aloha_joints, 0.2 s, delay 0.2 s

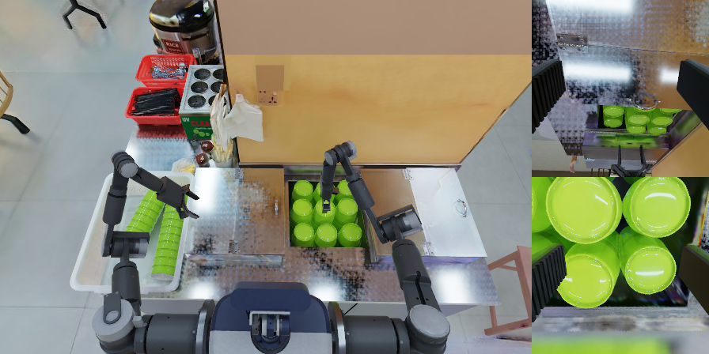R joints -27 82 57 -67 35 122 119, 556 -229 161, -3 -6 -100, -100 -1 3, 74. L joints 20 67 -64 -81 104 -117 39, 467 290 292, 4 -47 -88, 99 10 0, 74. Camera -91 -2 1390, 54 2 -84, 1 -100 -1
[0.357, 1.166, -1.125, -1.413, 1.816, -2.049, 0.686, 0.99, -0.480, 1.438, 0.992, -1.175, 0.619, 2.125, 2.077, 0.98]

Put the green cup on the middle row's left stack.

[0.361, 1.167, -1.124, -1.412, 1.817, -2.048, 0.689, 1.00, -0.449, 1.264, 1.068, -1.330, 0.656, 2.272, 1.987, 1.00]
